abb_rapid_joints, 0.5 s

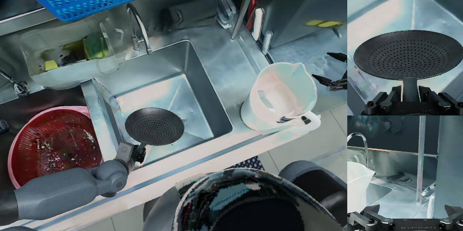R joints -101 50 98 87 40 -12 -80, 301 -564 203, 84 47 -27, 49 -87 0, 103. L joints 156 38 -72 -124 -90 9 -35, 322 105 -104, 36 -33 -88, -67 -75 1, 29. Camera 111 38 882, 28 -11 -95, -37 -93 0
T_ROB_R: MoveAbsJ [-100.9,49.5,98.5,87.0,39.7,-12.3,-80.4], vmax, fine, tool0;
T_ROB_R: g_MoveTo 103.2;
T_ROB_L: MoveAbsJ [156.4,37.9,-72.1,-123.9,-89.7,8.8,-35.4], vmax, fine, tool0;
T_ROB_L: g_MoveTo 29.2;

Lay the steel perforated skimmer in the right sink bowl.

T_ROB_L: MoveAbsJ [156.4,38.3,-71.8,-123.8,-90.1,9.1,-35.6], vmax, fine, tool0;
T_ROB_L: g_MoveTo 0.0;
